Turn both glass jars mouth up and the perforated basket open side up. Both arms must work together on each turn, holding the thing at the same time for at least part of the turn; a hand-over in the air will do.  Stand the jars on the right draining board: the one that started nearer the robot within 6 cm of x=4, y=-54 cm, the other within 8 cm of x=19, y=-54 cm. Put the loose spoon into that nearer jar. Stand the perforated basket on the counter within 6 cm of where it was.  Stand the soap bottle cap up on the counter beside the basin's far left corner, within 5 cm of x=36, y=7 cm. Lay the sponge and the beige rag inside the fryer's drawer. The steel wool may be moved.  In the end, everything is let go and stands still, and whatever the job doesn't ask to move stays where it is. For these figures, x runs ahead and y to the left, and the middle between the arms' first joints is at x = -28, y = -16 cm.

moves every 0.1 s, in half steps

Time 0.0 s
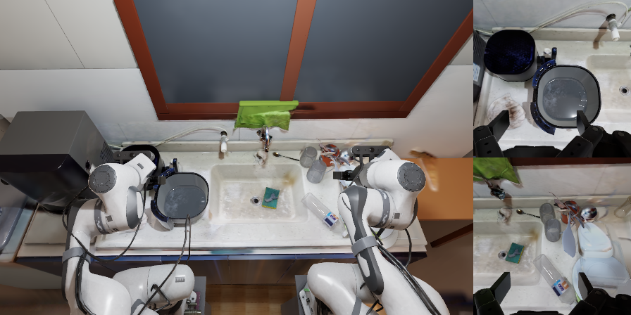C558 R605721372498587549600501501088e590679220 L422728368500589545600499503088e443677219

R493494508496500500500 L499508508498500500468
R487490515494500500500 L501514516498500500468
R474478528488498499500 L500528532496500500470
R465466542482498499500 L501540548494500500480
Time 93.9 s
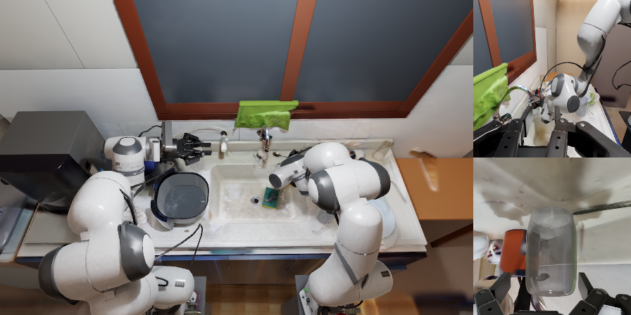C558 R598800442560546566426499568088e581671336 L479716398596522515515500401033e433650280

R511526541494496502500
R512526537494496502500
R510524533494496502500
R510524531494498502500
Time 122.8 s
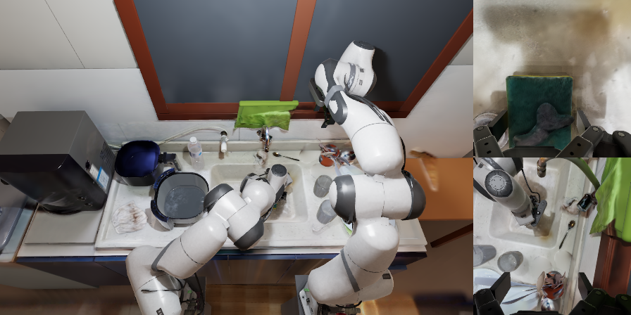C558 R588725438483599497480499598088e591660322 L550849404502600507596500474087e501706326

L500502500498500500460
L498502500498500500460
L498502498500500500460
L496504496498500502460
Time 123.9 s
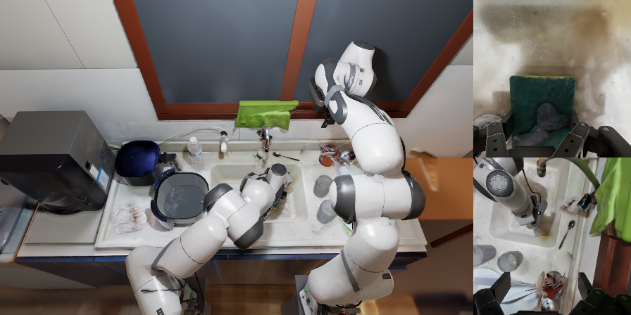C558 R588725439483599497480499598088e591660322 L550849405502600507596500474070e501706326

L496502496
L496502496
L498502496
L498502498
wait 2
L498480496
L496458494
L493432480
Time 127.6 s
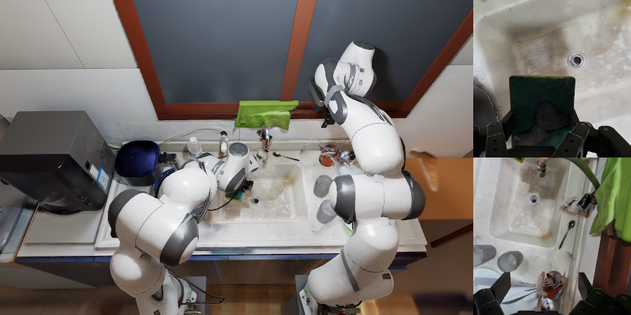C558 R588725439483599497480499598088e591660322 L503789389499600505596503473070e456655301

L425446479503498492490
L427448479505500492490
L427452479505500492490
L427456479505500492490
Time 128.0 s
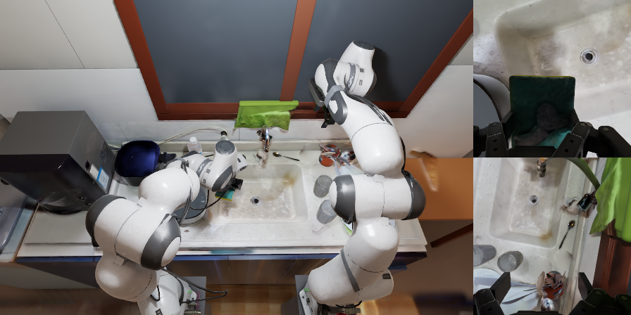C558 R588725439483599497480499598088e591660322 L490784388499600506597503474070e445652297

L427462479503500492490
R498512500500502500460 L427466481503502492490
R496524502502504500460 L429470483503502492490
R494548504504510498460 L429474485505502492490
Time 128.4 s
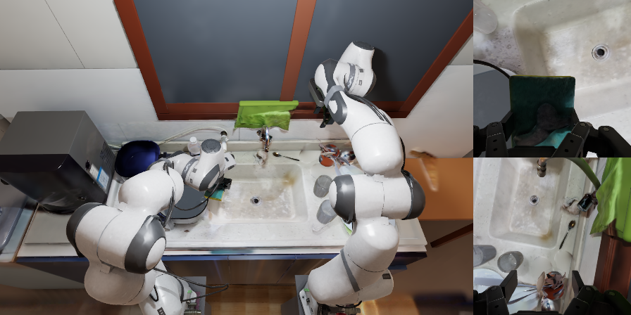C558 R588726439483599497481500598069e591660322 L478782388499600505597502475070e438651293

R492566505506514496460 L429478485505502492490
R487580507508520497465 L429480485505504492490
R486584503508522495475 L429480485505504492490
R484584501508522495485 L429480487504504494490
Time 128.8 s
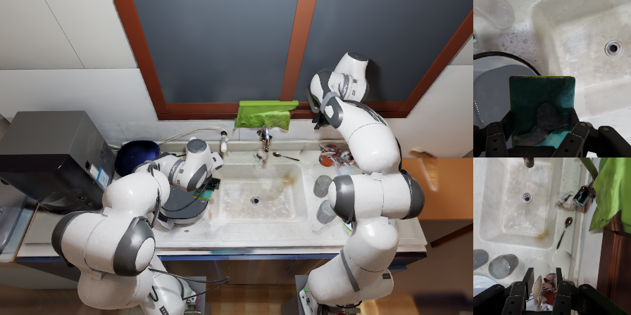C558 R588737441484599500487498599030e590660322 L466782387499600505597502475070e432651290

R484582497509522493500 L431480487504502494490
R486580495511522493500 L431482487505502492490
R488578495511522493500 L433482488505502492490
R490578493511522491500 L433486488505504492490
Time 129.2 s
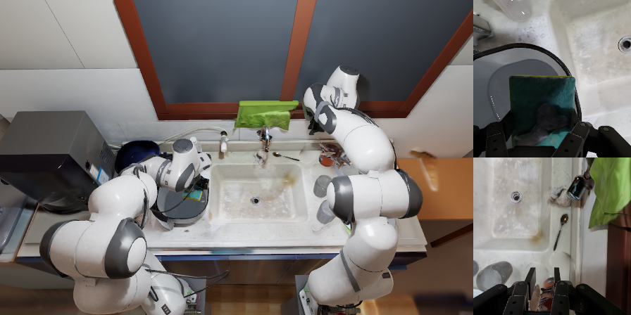C558 R586749443485599504497495600028e589660322 L454781387499600504597502475070e428651287

R490576493511522491500 L437488488507504492490
R490576493511520491500 L445496488506504494490
R490578495511520489500 L453504489506502494490
R490580495509520489500 L464518492506502494490
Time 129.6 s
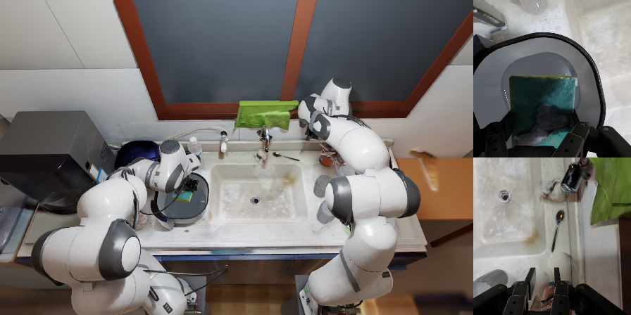C558 R584759443487599508505492600028e588660322 L445782386499600504597502475070e425651285

R490582497509520489500 L472528496507502492490
R490582499511520491500 L482544503509504493490
R492580501511520491500 L486558505508502495490
R492580501511518491500 L495568508508502495490
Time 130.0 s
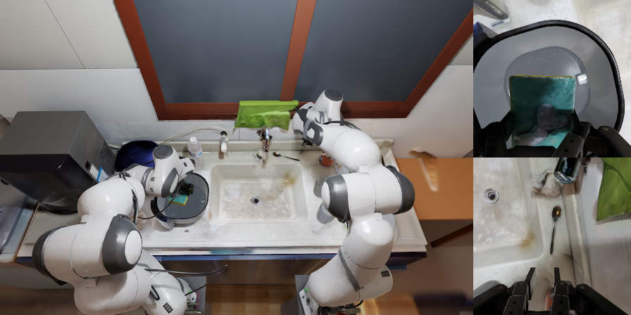C558 R583773444491599512515489598028e587662325 L438789384500600504597501474070e426651288

R492578501509516491500 L501576508508502497490
R492578503509514491500 L503578510506502496490
R494578504509512491500 L503578512506500498490
R494578506507508492500 L499576514508500501490
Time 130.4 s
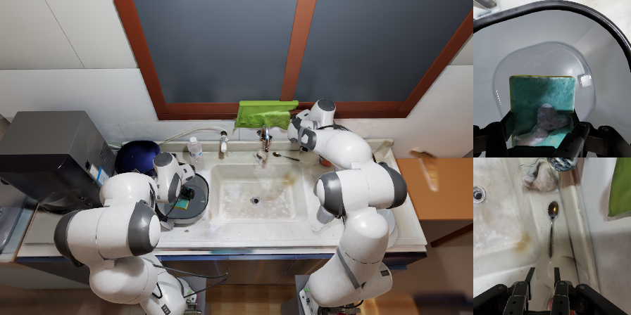C558 R582785445494599514521487597028e585665330 L439800383503600503597498474070e435652298

R493578508507506492500 L495574516508500503490
R495572510506504494500 L493570514508502503490
R493564510506502496500 L493562516508502505490
R493552510506502496500 L493548520508502505490
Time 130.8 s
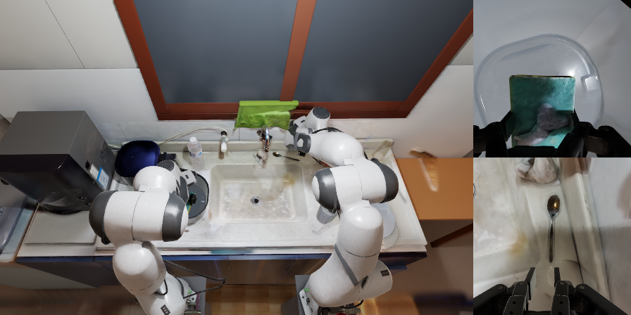C558 R582796446496599514522487597028e584669335 L439811382504600503596498473070e448656308

R493532510506502498500 L490528523508500505490
R493524510506502498500 L488518523508500503490
R493518512506502500500 L490512523508498501490
R491516511506502500500 L493508522510498501490
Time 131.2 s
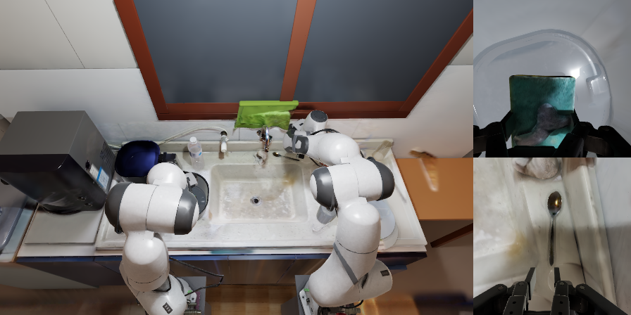C558 R582800446497599514522487597028e583671337 L439816382502600503596498473070e453658313

R493518512506502500500 L493508522510498501490
R493518512506502500500 L493508520510500503490
R493518512506502498500 L493508520508500503490
R493518512506502498500 L493508520508500503490
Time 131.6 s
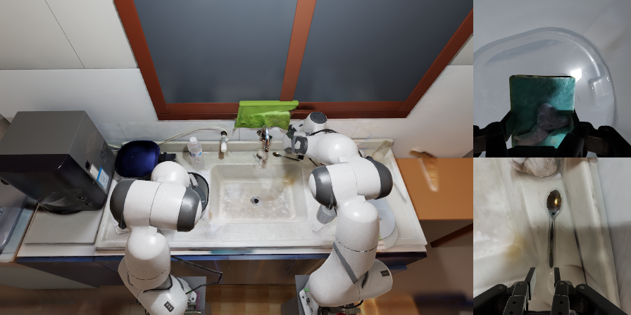C558 R582803447497599514522487597028e583673339 L439819383503600503596498473070e454660316

R491512509506500498500 L493502520508498501490
R491508509506500500500 L493498520508498503490
R491502507506502500500 L493496518508498503490
R493498508506502500500 L493496518508498503490
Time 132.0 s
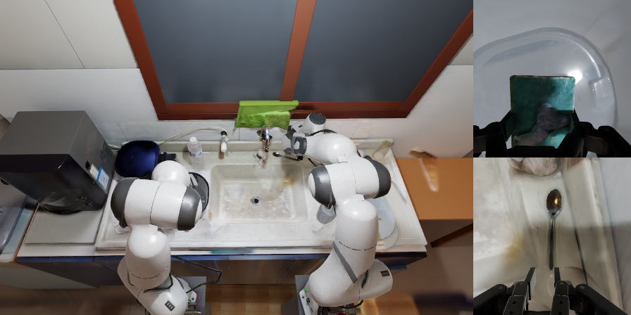C558 R582805447497599514522487597028e583674340 L439820383503600504596498473070e455661317

R493496508506500500500 L493496518508498503490
R493498508506500498500 L491496515508500503490
R494498504 L491496513506500502490
L493498510
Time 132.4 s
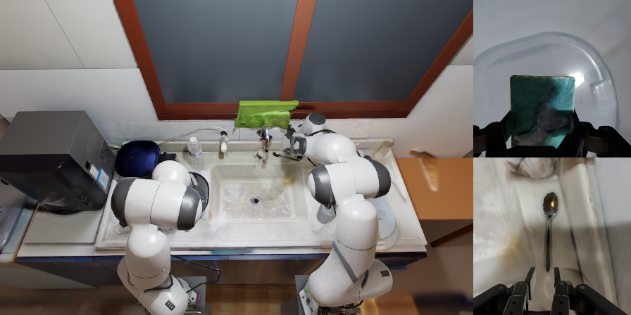C558 R581804448497599517522484596028e583674340 L438820385502600506596499473070e455661317

R498502496 L494498506
R500502494 L496498502
R502502494
R502500494
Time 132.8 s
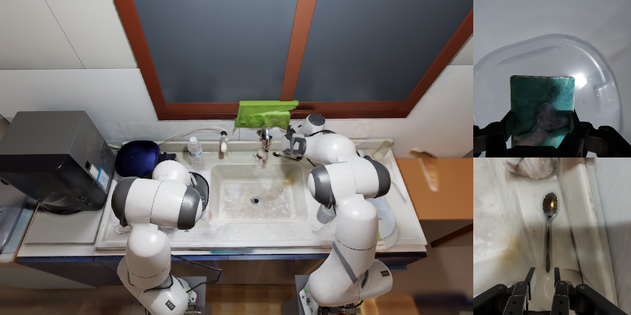C558 R581805448497598517523484596028e583674340 L438819385502600507596500473070e455661318

R502498496
R500496496
R500496498
R500496498
